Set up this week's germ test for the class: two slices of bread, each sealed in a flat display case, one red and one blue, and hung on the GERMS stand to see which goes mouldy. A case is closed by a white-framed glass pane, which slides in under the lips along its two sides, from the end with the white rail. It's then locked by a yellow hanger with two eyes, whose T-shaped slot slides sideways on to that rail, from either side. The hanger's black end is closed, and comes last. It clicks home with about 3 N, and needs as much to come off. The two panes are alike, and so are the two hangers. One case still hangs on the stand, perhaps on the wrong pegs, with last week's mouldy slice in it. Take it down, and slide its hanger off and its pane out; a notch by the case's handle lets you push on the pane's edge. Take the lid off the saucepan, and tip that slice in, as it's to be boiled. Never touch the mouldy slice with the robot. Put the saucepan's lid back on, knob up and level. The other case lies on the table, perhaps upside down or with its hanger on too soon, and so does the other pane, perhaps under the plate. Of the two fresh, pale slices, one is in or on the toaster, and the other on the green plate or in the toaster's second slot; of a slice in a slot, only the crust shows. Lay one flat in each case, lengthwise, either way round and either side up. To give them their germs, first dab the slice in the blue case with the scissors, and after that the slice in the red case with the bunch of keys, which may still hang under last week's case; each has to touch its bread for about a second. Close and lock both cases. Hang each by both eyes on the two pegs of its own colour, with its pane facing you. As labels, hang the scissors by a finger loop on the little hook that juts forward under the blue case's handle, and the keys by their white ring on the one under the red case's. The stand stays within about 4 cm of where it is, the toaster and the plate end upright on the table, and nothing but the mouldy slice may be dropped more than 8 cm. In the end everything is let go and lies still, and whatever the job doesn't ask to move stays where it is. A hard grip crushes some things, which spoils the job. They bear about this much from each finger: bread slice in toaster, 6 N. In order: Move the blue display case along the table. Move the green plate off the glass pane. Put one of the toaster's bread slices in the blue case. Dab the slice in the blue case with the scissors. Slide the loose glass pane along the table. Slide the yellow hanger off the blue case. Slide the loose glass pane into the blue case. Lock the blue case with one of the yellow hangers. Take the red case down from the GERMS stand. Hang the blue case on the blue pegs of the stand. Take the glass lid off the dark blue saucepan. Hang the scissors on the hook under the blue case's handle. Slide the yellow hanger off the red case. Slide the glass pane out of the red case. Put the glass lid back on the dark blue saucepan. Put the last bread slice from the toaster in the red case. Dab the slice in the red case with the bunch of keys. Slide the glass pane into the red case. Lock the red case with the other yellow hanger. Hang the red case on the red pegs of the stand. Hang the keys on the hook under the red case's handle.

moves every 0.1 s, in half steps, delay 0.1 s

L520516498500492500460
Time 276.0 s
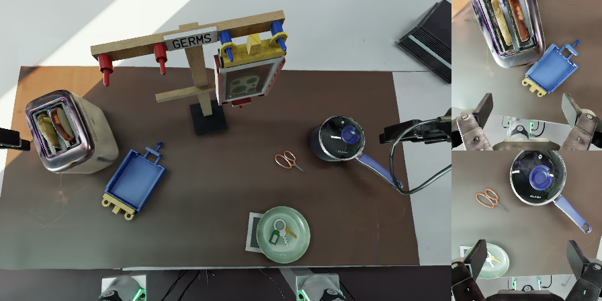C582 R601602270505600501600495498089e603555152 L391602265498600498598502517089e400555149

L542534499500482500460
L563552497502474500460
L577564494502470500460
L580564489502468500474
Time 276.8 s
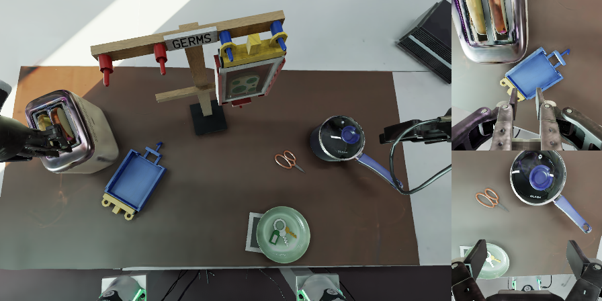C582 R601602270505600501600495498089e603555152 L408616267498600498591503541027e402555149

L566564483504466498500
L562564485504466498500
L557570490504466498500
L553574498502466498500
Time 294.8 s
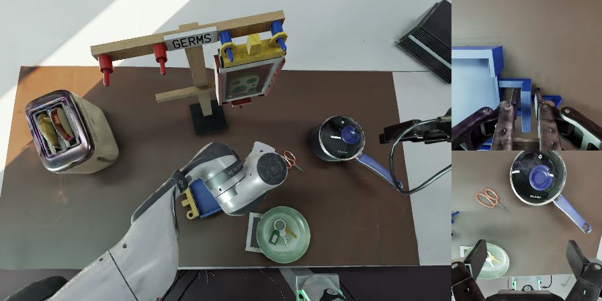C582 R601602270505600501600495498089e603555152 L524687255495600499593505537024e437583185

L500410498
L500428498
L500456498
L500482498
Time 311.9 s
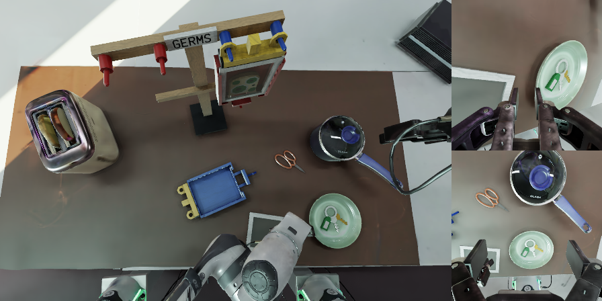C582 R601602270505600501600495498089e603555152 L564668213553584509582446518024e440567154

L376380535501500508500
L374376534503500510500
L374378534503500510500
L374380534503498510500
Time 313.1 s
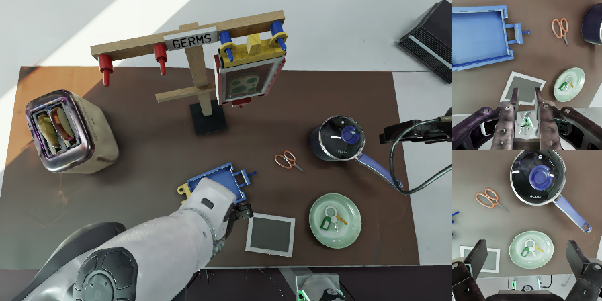C582 R601602270505600501600495498089e603555152 L509625232540591505587460528024e404554139

L413400545507500509500
L446428532509502507500
L474452521509504507500
L493468513510504505500
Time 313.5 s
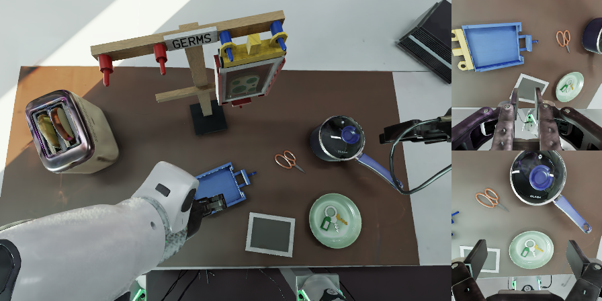C582 R601602270505600501600495498089e603555152 L497614237538592505587462531024e399553137

L497476512510504505500
L499476512510504505500
L499476512510504505500
L501478510510504503500
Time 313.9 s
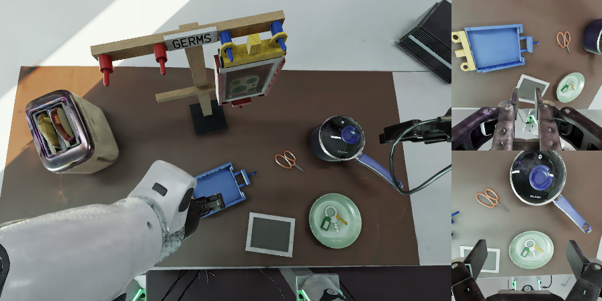C582 R601602270505600501600495498089e603555152 L496613237537593506588463530024e399553137

L501482506506502503500
L500492504
hold
hold
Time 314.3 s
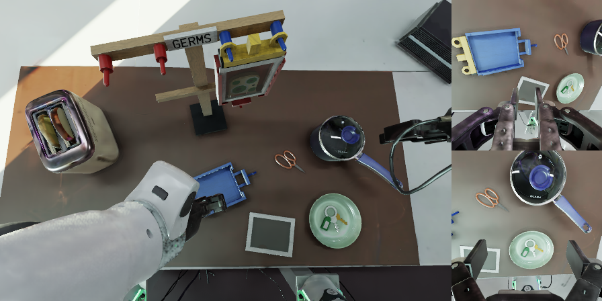C582 R601602270505600501600495498089e603555152 L496610238536593508589463527024e399553137

hold
hold
hold
L488506515e504500504
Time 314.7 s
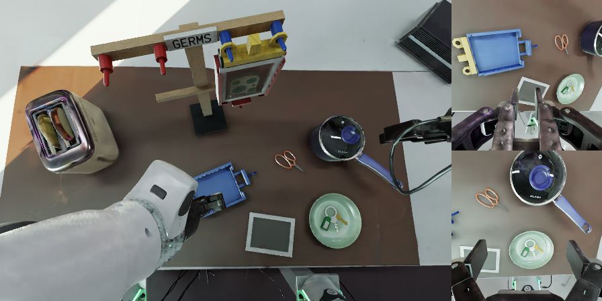C582 R601602270505600501600495498089e603555152 L496610238536593508589463528024e399553137

L450512557501496506500e512500515
L387524616502494514500e524502535
L314534673504490523500e534506558
L352528641502492516500e530506554
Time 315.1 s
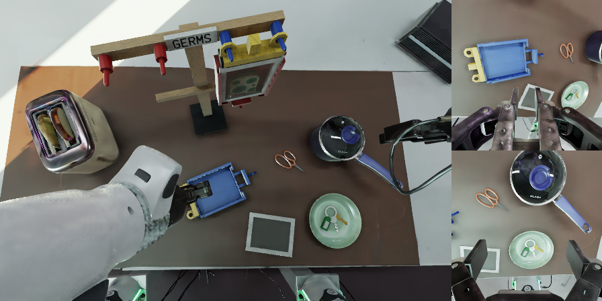C582 R601602270505600501600495498089e603555152 L485612247531594510590467529024e400554138

L306534658498490520500e528510573
L249544662495488526500e522516591
L301532623496490520500e516514576
L247540623492488521500e506520589
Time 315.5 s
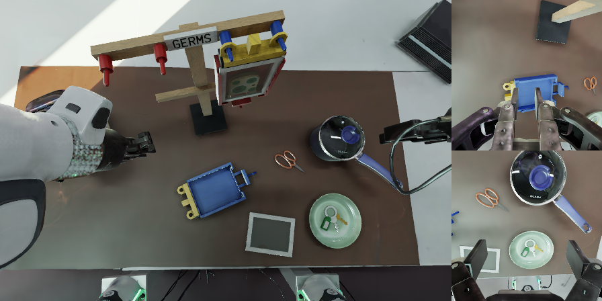C582 R601602270505600501600495498089e603555152 L451618270520597511591478535024e403555147

L207544603489488525500e493526598
L275532574490492519500e494522578
L248536559488490519500e479528582
L252536537486492517500e469530579
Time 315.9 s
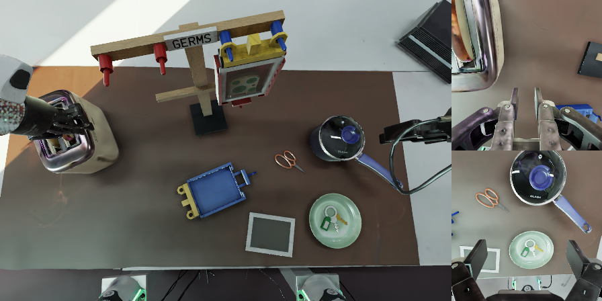C582 R601602270505600501600495498089e603555152 L409625284508599507590490542024e402557158

L264536521484492514500e464530573
L322528513487494509500e469526559
L406516512493498505500e484518540
L474504513
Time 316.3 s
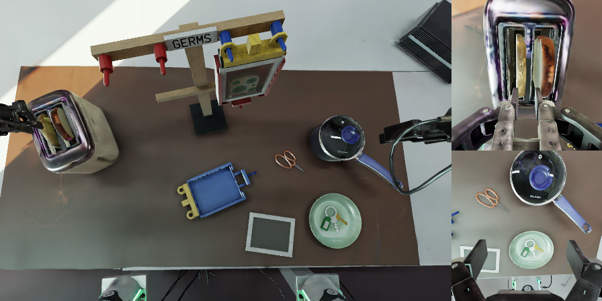C582 R601602270505600501600495498089e603555152 L373630285501600500588499547024e397561166

L509498513
L515494510
L509496507
L507498507
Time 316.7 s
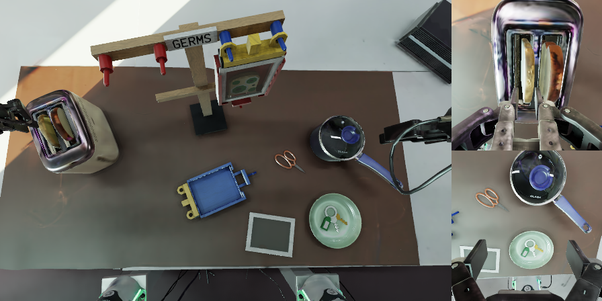C582 R601602270505600501600495498089e603555152 L371630286501600500589499546024e396561168

L505500507
L502502504
L498502504
L496502502
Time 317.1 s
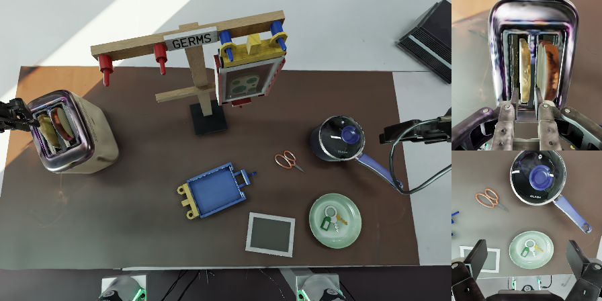C582 R601602270505600501600495498089e603555152 L372630287500600500589500545024e397562169

hold
hold
hold
hold
